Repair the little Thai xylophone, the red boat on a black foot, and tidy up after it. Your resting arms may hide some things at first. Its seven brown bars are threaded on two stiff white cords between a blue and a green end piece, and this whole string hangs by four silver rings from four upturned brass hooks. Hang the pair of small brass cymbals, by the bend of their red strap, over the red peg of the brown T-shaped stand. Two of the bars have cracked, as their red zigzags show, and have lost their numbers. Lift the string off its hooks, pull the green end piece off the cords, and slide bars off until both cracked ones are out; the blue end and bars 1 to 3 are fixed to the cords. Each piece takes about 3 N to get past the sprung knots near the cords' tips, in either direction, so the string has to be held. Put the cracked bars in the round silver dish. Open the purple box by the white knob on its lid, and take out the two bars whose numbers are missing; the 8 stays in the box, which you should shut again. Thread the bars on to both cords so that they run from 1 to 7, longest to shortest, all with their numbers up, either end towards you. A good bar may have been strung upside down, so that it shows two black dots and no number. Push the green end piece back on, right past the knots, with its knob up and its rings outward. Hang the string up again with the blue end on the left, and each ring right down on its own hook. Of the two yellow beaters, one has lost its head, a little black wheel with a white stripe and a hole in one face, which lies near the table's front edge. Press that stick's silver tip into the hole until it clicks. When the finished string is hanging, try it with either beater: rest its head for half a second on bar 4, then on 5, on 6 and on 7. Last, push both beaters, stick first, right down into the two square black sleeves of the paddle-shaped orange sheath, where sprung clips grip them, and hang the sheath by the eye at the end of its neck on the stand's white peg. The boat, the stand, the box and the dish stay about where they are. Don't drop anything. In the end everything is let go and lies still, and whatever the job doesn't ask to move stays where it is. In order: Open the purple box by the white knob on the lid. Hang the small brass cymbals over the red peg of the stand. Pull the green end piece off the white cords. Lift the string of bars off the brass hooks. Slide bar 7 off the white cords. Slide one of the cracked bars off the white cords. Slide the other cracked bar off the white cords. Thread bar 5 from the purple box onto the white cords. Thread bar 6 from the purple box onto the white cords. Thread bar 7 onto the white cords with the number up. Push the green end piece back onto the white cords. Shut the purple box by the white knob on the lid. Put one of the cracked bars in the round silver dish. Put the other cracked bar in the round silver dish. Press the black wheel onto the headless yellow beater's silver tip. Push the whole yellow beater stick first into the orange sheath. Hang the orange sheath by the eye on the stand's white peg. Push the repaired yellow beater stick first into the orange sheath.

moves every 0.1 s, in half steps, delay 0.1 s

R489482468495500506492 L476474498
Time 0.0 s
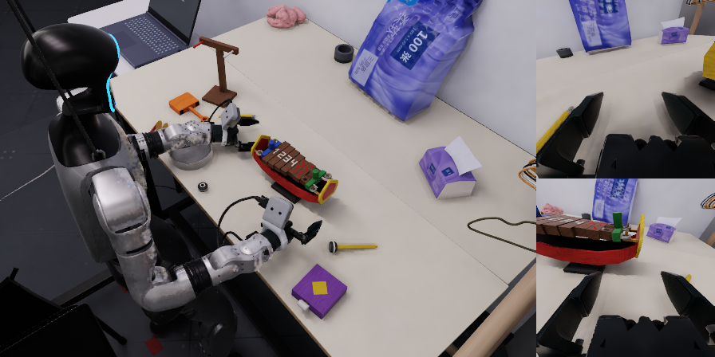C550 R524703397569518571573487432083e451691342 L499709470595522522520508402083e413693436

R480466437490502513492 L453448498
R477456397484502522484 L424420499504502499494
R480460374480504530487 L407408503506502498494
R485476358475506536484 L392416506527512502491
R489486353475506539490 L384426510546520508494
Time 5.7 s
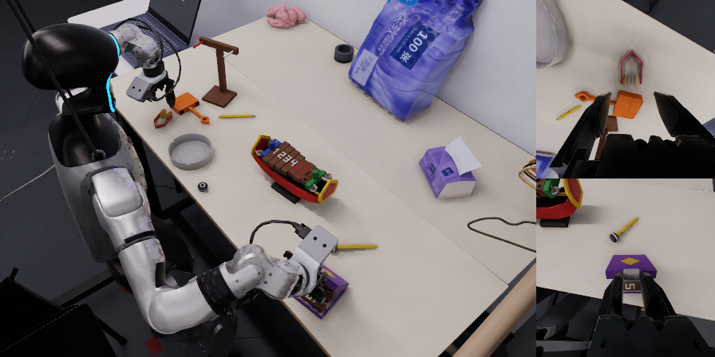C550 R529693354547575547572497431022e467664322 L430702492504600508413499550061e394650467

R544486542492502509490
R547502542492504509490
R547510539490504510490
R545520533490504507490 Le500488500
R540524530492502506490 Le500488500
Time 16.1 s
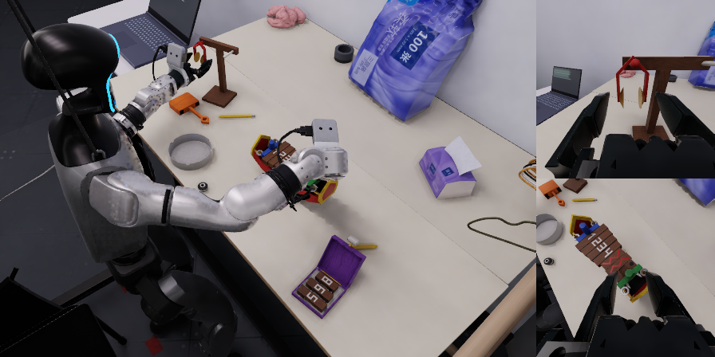C550 R531682414499573568600498503039e492650360 L454683523551499586586499449065e405690444

L467494440
L463490428
L494478419498528514493
L528466414496554528493
L558468408494576542493
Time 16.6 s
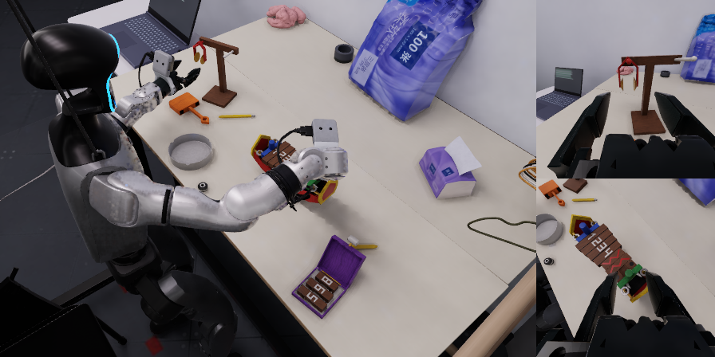C550 R531682414499573568600498503039e492650360 L449680510558502581581504442061e395691438

L567482407489582546500
L567490409487582550494
L564494409486580551495
L564496406486580551494
L566504405484580552500
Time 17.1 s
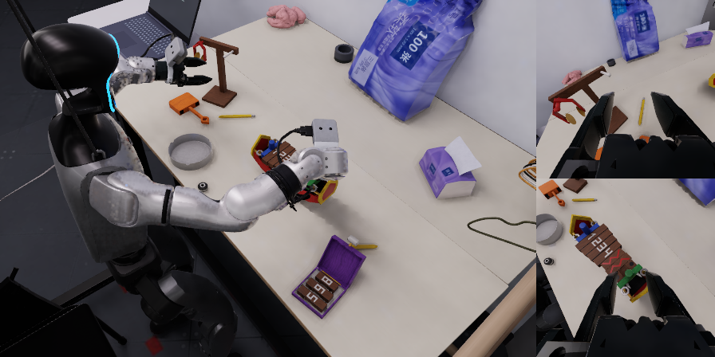C550 R531682414499573568600498503039e492650360 L466672489590532530524524406051e390675455

L566510405483578553492
L566514402484578555493
L568524401485574556492
L568534401486568558495
L568544411491554552500
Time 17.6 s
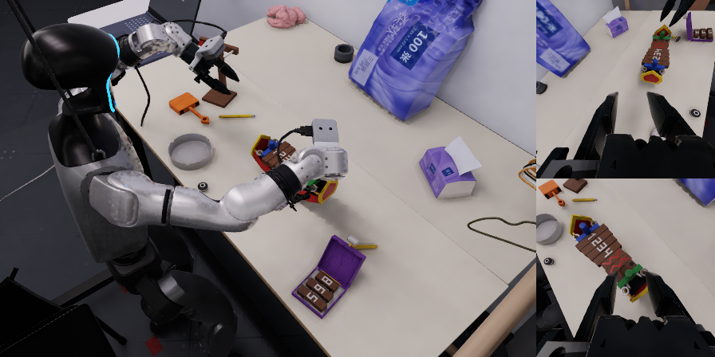C550 R531682414499573568600498503039e492650360 L485668464573562471453514413040e409655469

L566548418495542544500
L559542435499522526500
L555530451501506512500
L549530458
L550530460499494498500
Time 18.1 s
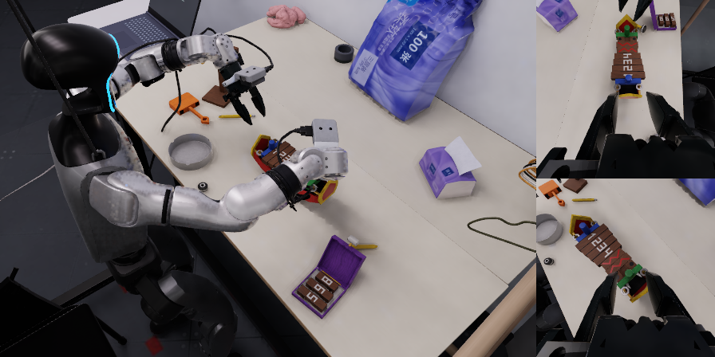C550 R531682414499573568600498503039e492650360 L499677444545575452429498429039e434651464

L538526474499494496500
L529524485499494498500
L519510498500494497500
L514498502
L509494506
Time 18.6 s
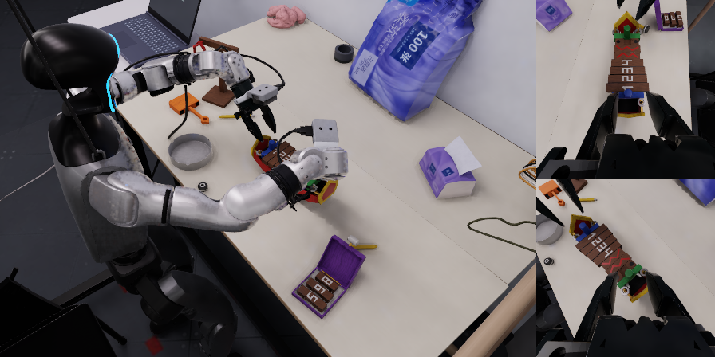C550 R531682414499573568600498503039e492650360 L504683439546576453430498428039e439655460

L508492504
L508492504
L507492502
L505492504
L504492502
L503496500
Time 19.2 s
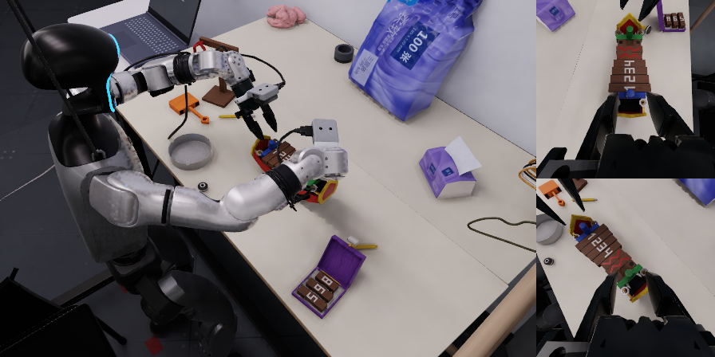C550 R531682414499573568600498503039e492650360 L505683439547575454431498427039e439655460

hold
hold
hold
R499516506 L508512494
R498534511500502500500 L514526489500504500500
R498542511 L513536490
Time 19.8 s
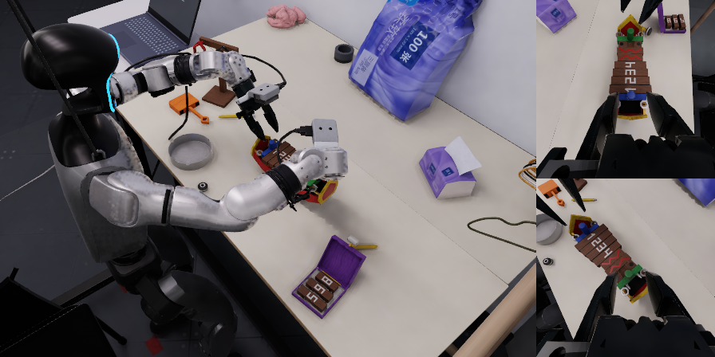C550 R531683415500573568600498503039e492651361 L506683438548574453431499428039e440655459

R497542510 L506542498
R499530508 L502536499
R499526506 L502528499
R500516503 L499518498
R498510501 L497512500
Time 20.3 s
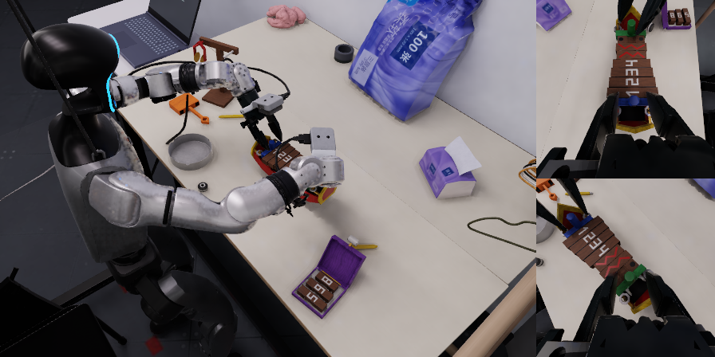C550 R530690416500573568600498502039e491654362 L508689437547574453430499428039e441658457

R498506501500500500467 L497508500500500503467
R498506501500500500467 L497508500500500503467
R497506500498500501481 L496508501500500503482
R498506501498500501493 L496506501501500502493
R498506501500500500493 L496506501501500502493
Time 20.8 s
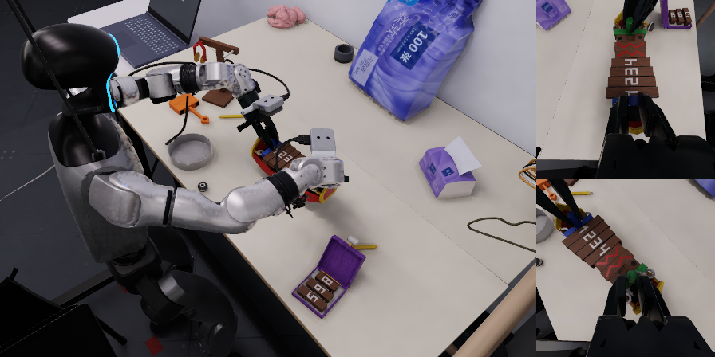C550 R530690417500573569600498502014e491654362 L508689437547574453430499428014e441658457

R499504498500500500493 L496506501501500502493
R499492498 L496494501
R498478501 L497480500
R500462500 L497464500
R502446499 L500450500
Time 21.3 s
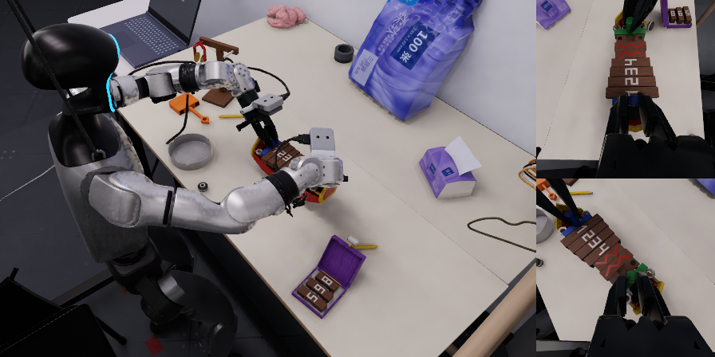C550 R530689417500573568600499501014e491654362 L508688437547575454430499428014e441657457

R503448500 L500454500
R502458499 L500464500
R502472499 L500478500
R502480499 L502486499
R486484481 L484490482
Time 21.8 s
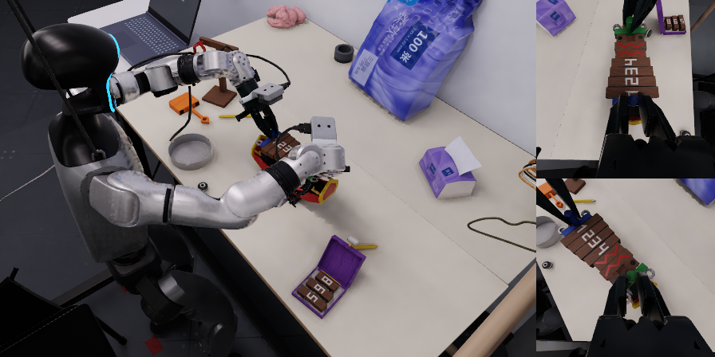C550 R530683417500574568600499501014e491651361 L508682438547576454430499428014e441654458

R468482464 L468488464
R446488448 L446494445
R432494443502504499490 L435500441499502498490
R422512446503508498490 L430520447499506498490
R419528453505512496490 L430538457499510496490
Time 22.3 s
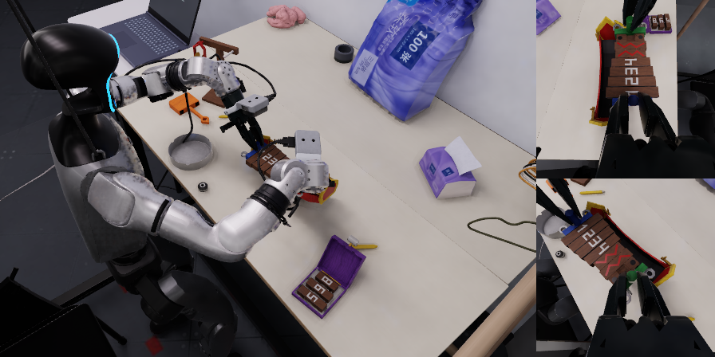C550 R519685406499574567600500500014e488655346 L497684427545576452429498430014e437660459

R419540463505516496490 L433550468501516494490
R420540470505520494490 L438552477501520494490
R424536495504532492490 L450546510500534493490
R423532518502542493490 L461544537500546493490
R427524543501548494490 L475536564500554493490
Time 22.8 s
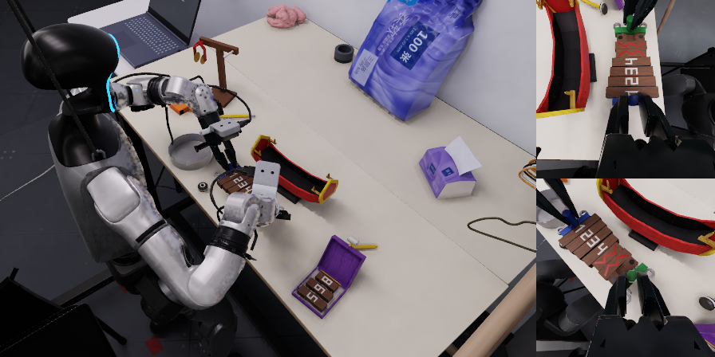C550 R501698400513574567598500481014e476668333 L482696425536576445419496441014e426668462

R433526543496552495490 L479534571499558496490
R438530547496542498490 L486536571498554497490
R446532551501536502490 L491540567499548498490
R467542545501528504490 L498546554500534500490
R483544538501518502490e482514513 L504546542500522500490
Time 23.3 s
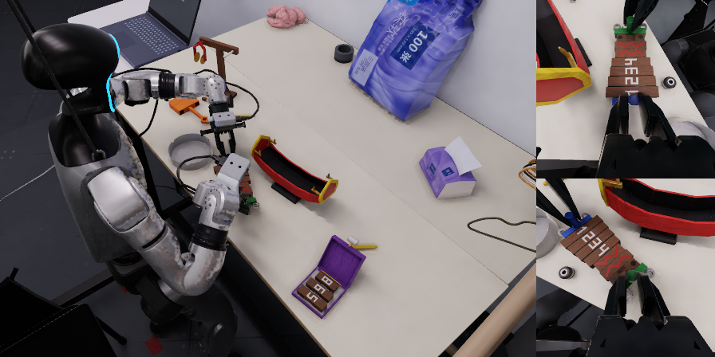C550 R488705411537573557586497449014e468687349 L480705440516574435404498474014e424666464

R495534524500508500490e499498496 L502536523500510500490e530498487
R495522514 L497524512e516494495
R496508508 L496512505
R497506502 L496508501
R496506501 L494508499
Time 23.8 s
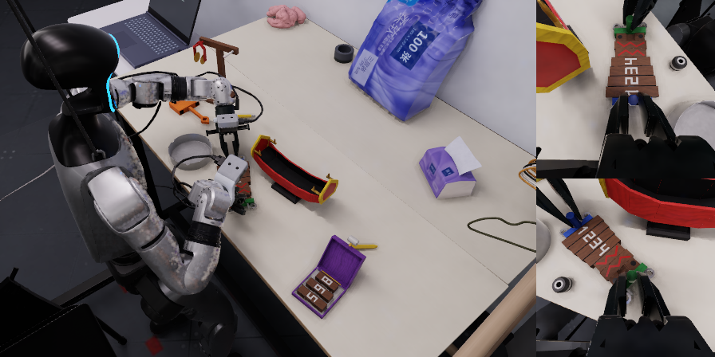C550 R488710414541573555583497444014e466688350 L481710444513575435402500481014e429666462

R494506499 L493508498
R494506499 L493508498
R494506499 L493508498
R494506499 L493508498
R494506499 L493508498
R494506499 L493508498
R494506499 L493508498
R494506499 L493508498
R494506499 L493508498
R494506499 L493508498
R494506499 L493508498
R494506499 L493508498
R498502494 L493508498
R502498489 L493508498
R503498478 L493508498
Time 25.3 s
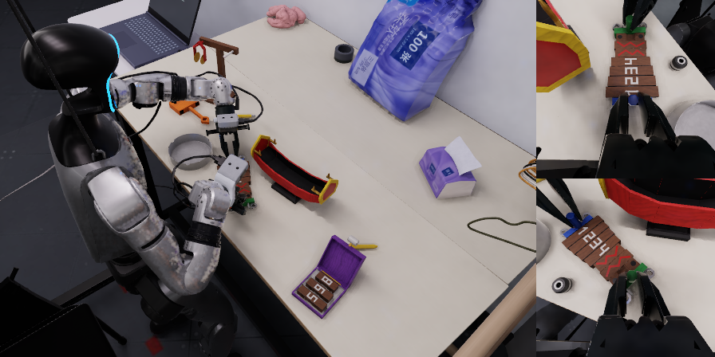C550 R488710414540573555583497444014e466688349 L481710444513575435402500481014e429666462

R504500469 L493508498
R507500460 L494506499
R511502452e499480446 L495506504
R509500458e498480451 L495506504
R504498469 L494506502
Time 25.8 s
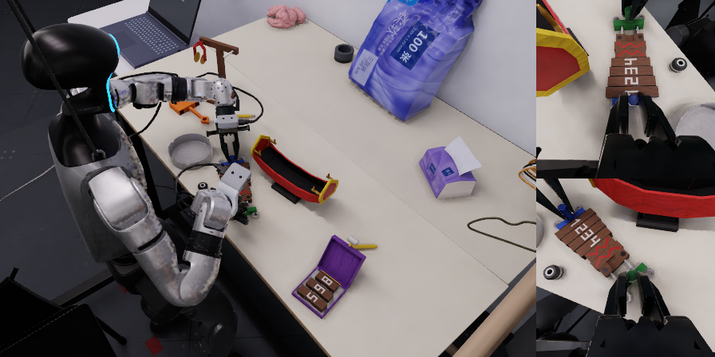C550 R490710406540574554583496444013e466685342 L481710443513574434402500481014e430666462

R496498488 L494506502
R496498495 L494504502
R496498501 L494506502
R494500499 L494506502
R493502500 L495506504
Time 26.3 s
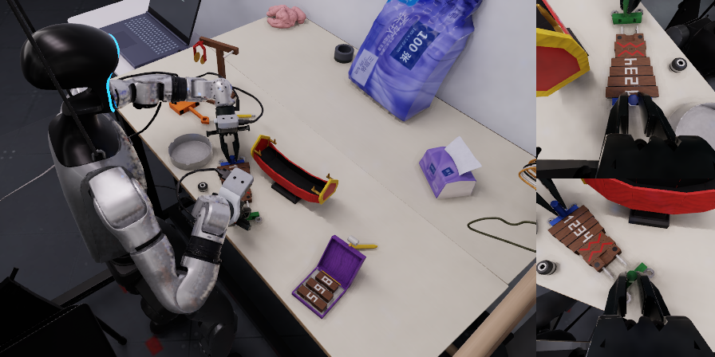C550 R491710404540573555583496444013e466684338 L481710443513574434402500481014e430666462

R494502499 L495506504
R494500499 L494506502
L494504502
L494504502
L495506504
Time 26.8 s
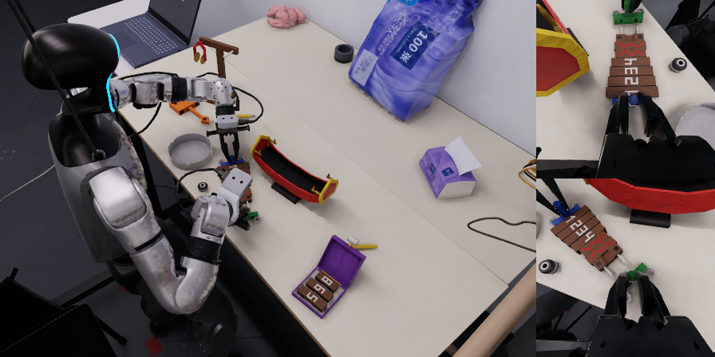C550 R490710404540573555583497444013e466683337 L481710443513574434402500481014e430666462

L495506504
L495506504
L494504502
R517472482 L494504502
R532444463 L494504502
R563444430500484500490 L495506504
R580462410504470502490 L495506504
R606492388500464497490e485394411 L495506504
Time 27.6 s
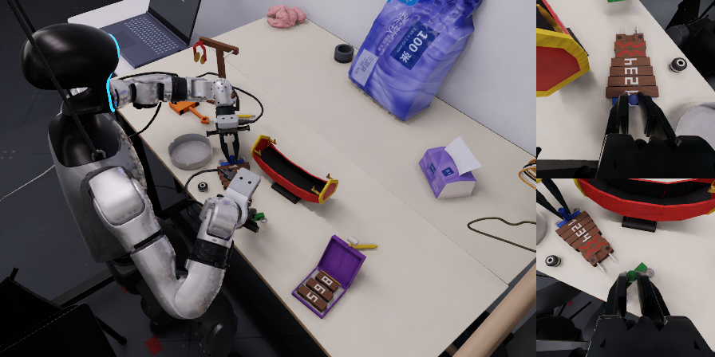C550 R496703395534575558587499450013e469676331 L481710443513574434402500482014e430666462

R615504390504458492490 L494504502
R594514416506460491490 L494504502
R570526430502466493490 L494506502
R540520457499480496490 L495506504
R524508475496492495490 L495506504
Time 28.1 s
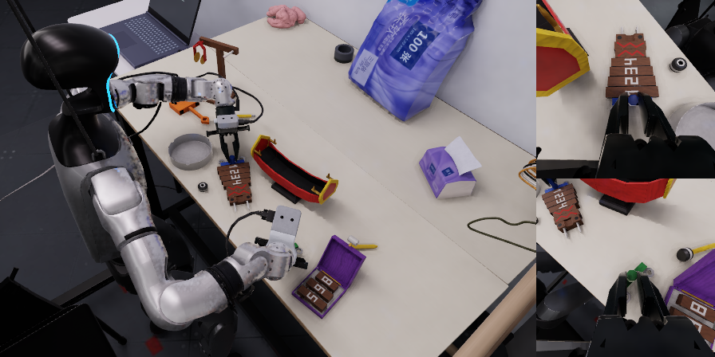C550 R513706376517573566597499475013e468662321 L481710443513574434402500482014e430666462

R508510491 L494506502
R509516496 L494504502
R511518494 L494504502
R511518494 L495506504
R511510494 L495506504
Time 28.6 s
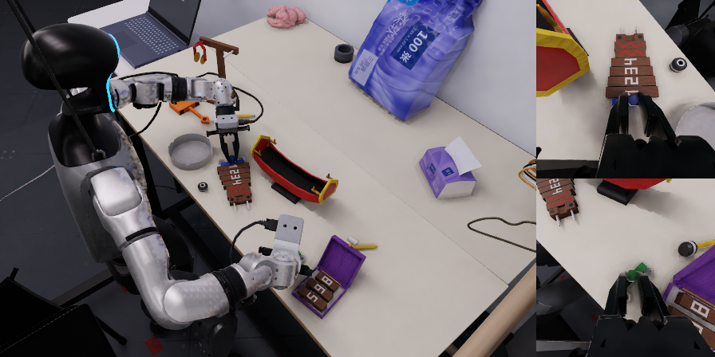C550 R514710375515573567598499479013e469664322 L481710443513574434402500482014e430666462

R510508493 L495506504
R507506490 L494504502
R507506490498506501490 L494504502
R504508489498506501490 L494504502
R504508489498506501490 L495506504
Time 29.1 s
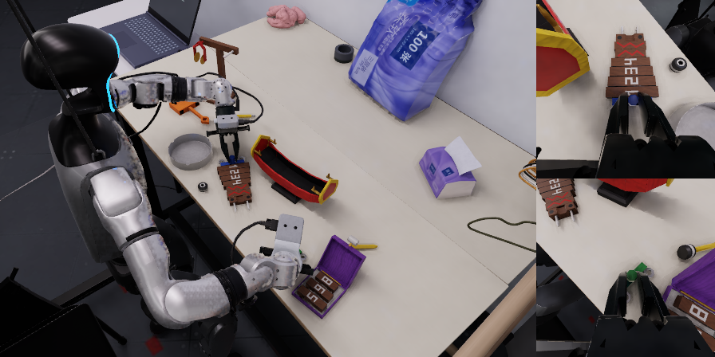C550 R514710376516572568598498479013e469664323 L481710443513574434402500482014e430666462

R506506491 L495506504
R506506491 L495506504
R504504492 L494504502
R504504492 L494506502
R502504493 L494504502
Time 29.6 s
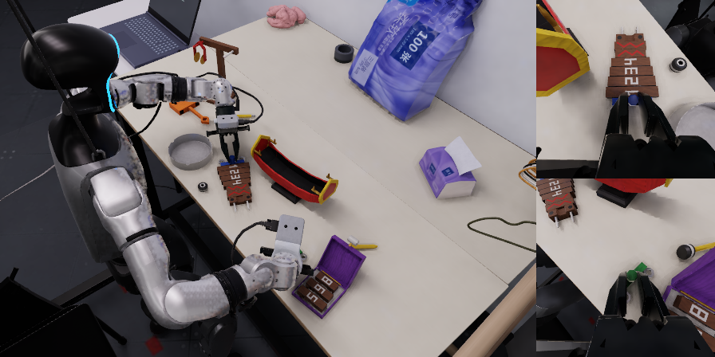C550 R515710376516571568598498479013e469665323 L481710443513574434402500482014e430666462

R502504493 L495506504
R501504494 L495506504
R499504496 L495506504
R499504496 L494504502
R499504496 L494504502
R499504496 L494506502
R499504496 L495506504
R499504496 L495506504
R498504497 L494506502
R498504497 L494506502
R498504497 L494506502
R498504497498500501518 L495506504
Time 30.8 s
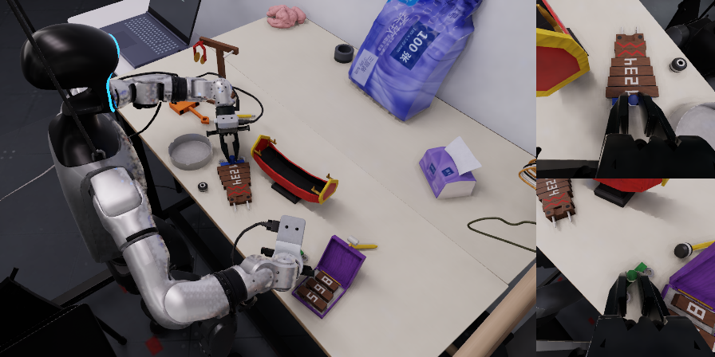C550 R515710375517572568597498478013e469665323 L481710443513574434402500482014e430666462

R498504497498500501518 L495506504
R496496505503496500512 L495506504
R497490512504494499500 L494504502
R501486514505494496500 L494504502
R502486513505496496500 L494506502
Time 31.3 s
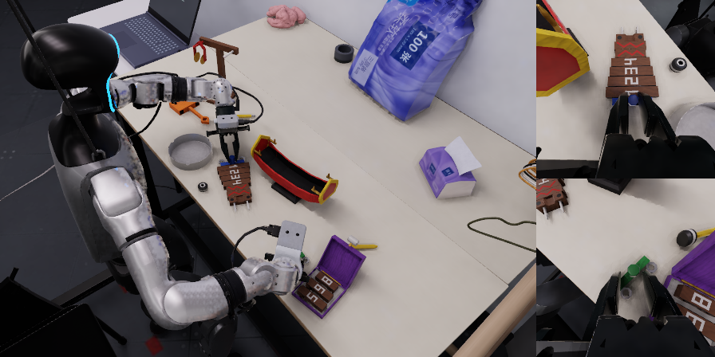C550 R515713373517574565597499475030e468664322 L481710443513574434402500482014e430666462

R501488512 L495506504
R500466507 L495506504
R501444504 L494506502
R482436529497492500516 L494504502
R461442557496484501516 L494506502
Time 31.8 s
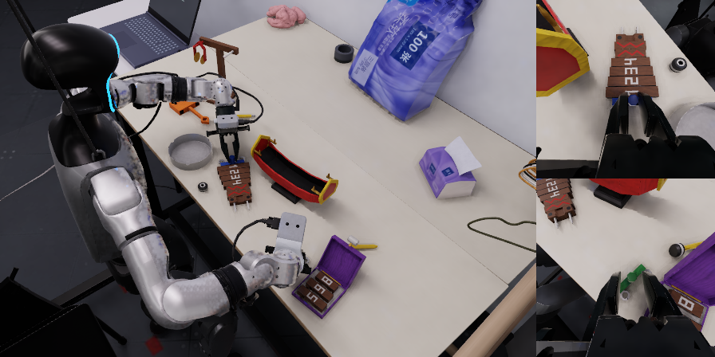C550 R515706375517573566597497478034e470662322 L481710443513574434402500482014e430666462

R438466587492476503519 L495506504
R424492598490472503512 L495506504
R413516604486470505516 L495506504
R410528600484470505511 L494504502
R412538596481470504511 L494504502
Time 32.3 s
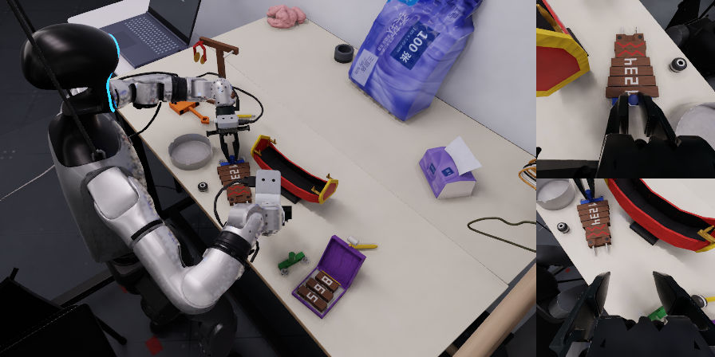C550 R502699397504575566600496499063e477662330 L481710443513574434402500482014e430666462

R416546591481472504506 L494504502
R435546569483478500500 L495506504
R453544551486482501500 L495506504
R481530522489492498500 L495506504
R493516508494498499500 L494504502
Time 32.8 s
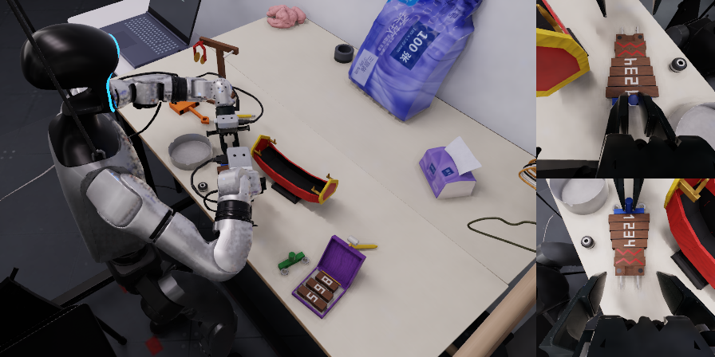C550 R486705415490581558598499519071e484669347 L481710443513574434402500482014e430666462

R500506500 L494504502
L494504502
L495506504
L495506504
L495506504
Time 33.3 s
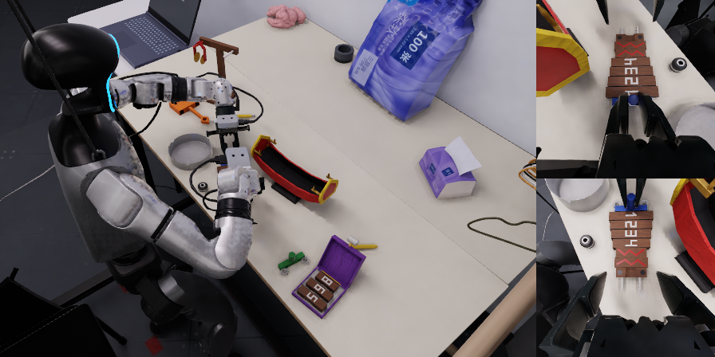C550 R486707416490582557598499519071e484669348 L481710443513574434402500482014e430666462

L494504502
L494504502
L494504502
L495506504
L495506504
L495506504
L494504502
R502516499 L494504502
R503530498 L494504502
R502536499 L495506504
R498536501 L495506504
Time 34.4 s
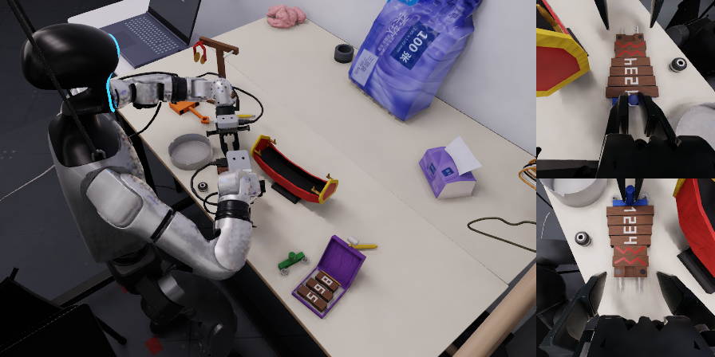C550 R486710415491582557598498518071e483670348 L481710443513574434402500482014e430666462

R498528504 L495506504
R498522504 L494504502
R498512501 L494504502
R497506500 L496504501
R497502500500500500469 L495506504
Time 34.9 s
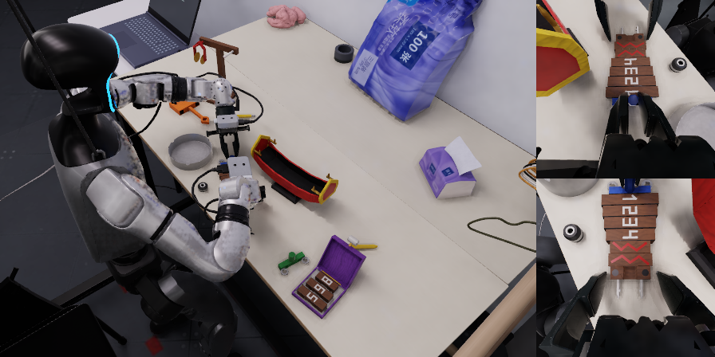C550 R486715416491582557598498519071e482672348 L481710443513574434402500482014e430666462

R497502500500500500469 L495506504
R496502498500500500482 L495504504
R499502498500502500487 L494504502
R499502498500502500487 L494504502
R500502497500500500487 L494504502
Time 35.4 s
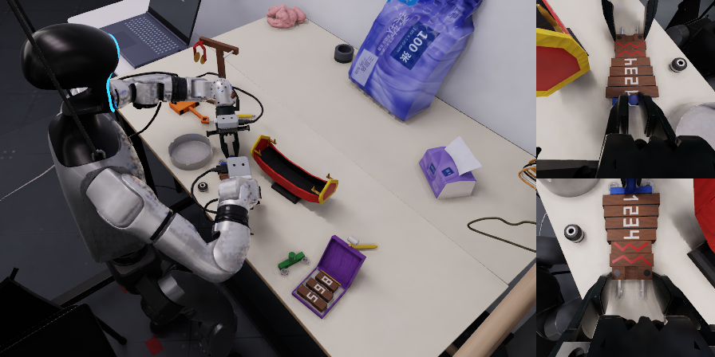C550 R486715416491582557598498519053e482672348 L481710443513574434402500481014e430666462

R502500489 L495506504
R503500480 L495506504
R505500471 L495506504
R508500464 L494504502
R507500462 L494504502
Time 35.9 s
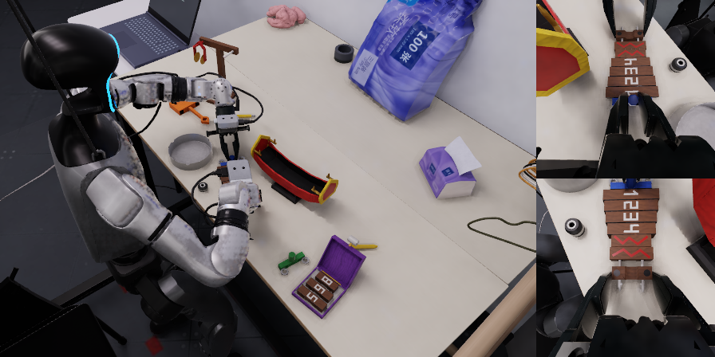C550 R487715413491581558598498519053e482671345 L481710443513574434402500481014e430666462

R508500461 L494504502
R509500458 L495506504
R509498456 L495506504
R508498461 L494504502
R504498469 L494504502
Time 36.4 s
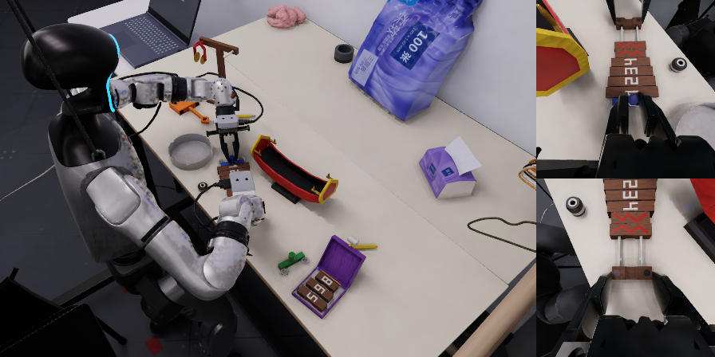C550 R489715404492581557598497518053e480669337 L481710443513574434402500482014e430666462

R502498483 L494504502
R501498492 L495506504
R499498496 L495506504
R499498496 L495506504
L496504501
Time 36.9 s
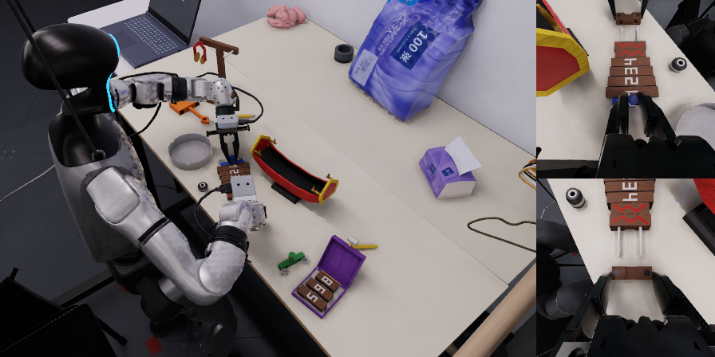C550 R489715402492582557598497518053e479667335 L481710443513574434402500482014e430666462

L496504501
L496504501
L494504502
L494504502
L495504504
L495506504
L495506504
L496504501
R532478499500516500490 L496504501
R565458496500532500490 L496504501
R612462493498556501490 L496504501
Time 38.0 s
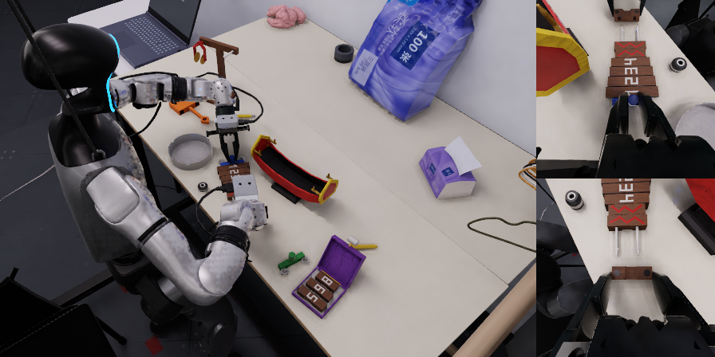C550 R492712401494582558599498514053e479667335 L481710443513574434402500482014e430666462

R643480487498570501490 L496504501
R630502487498564501490 L496504501
R605516486498552501490 L495504504
R560514490498530501490 L495504504
R530506493499514498490 L495504504
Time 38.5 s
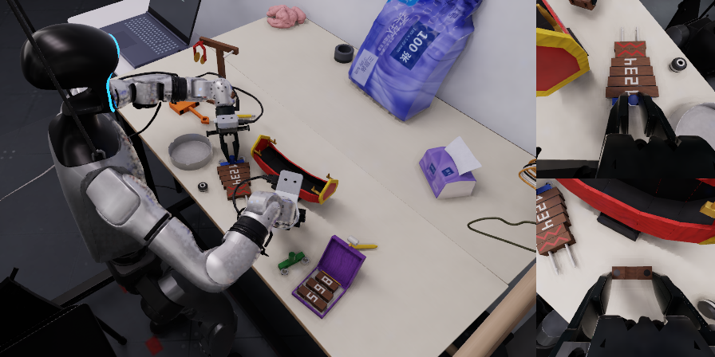C550 R516710400516582555596499473053e482667340 L481710443513574434402500482014e430666462

R512510496 L496504501
R507518500 L496504501
R506522501 L495504504
R504522502 L495504504
R504514502 L497504502
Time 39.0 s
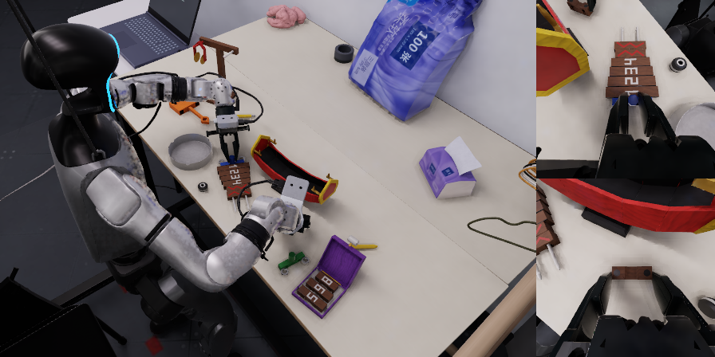C550 R518714399518582554595499470053e482669341 L481710443513574434402500482014e430666462

R504506502 L496504501
L496504501
L496504501
L495504504
L495504504
L496504501
L496504501
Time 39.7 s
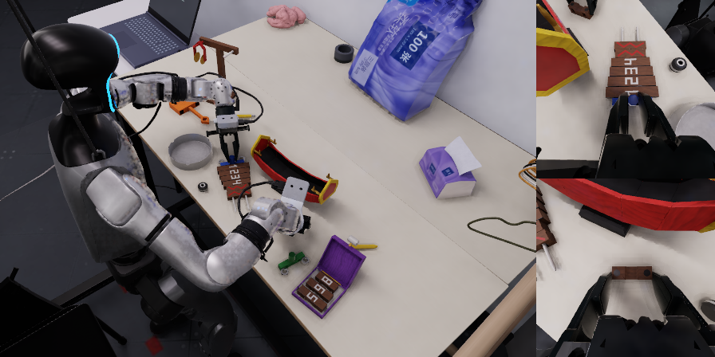C550 R518715399519582554595499470053e482669342 L481710443513574434402500482014e430666462

L496504501
L496504501
L496504501
L496504501
L495504504
R499502498500502500514 L495504504
R499502498500502500513 L495504504
R497500500501500502509 L496504501
R497496502 L496504501
